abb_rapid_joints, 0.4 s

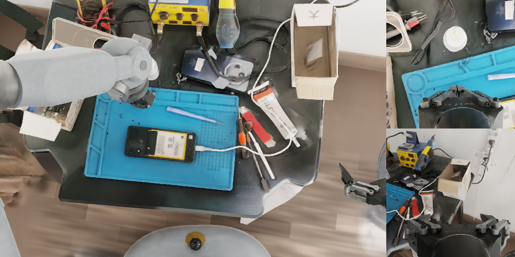R joints -122 72 71 135 19 -33 -37, 295 -350 170, 77 20 -61, 26 -97 2, 102. L joints -29 -67 110 -85 -148 36 -29, 459 129 12, 0 0 -100, -38 -93 0, 3. Camera 149 6 1152, 21 -1 -98, -3 -100 0
T_ROB_R: MoveAbsJ [-121.7,71.6,71.1,134.7,19.4,-33.0,-36.6], vmax, fine, tool0;
T_ROB_R: g_MoveTo 101.8;
T_ROB_L: MoveAbsJ [-28.6,-67.1,109.9,-85.1,-147.9,36.0,-29.2], vmax, fine, tool0;
T_ROB_L: g_MoveTo 2.6;

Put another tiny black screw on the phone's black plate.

T_ROB_L: MoveAbsJ [-31.2,-66.4,109.8,-87.3,-149.4,36.5,-29.9], vmax, fine, tool0;
T_ROB_L: g_MoveTo 0.0;
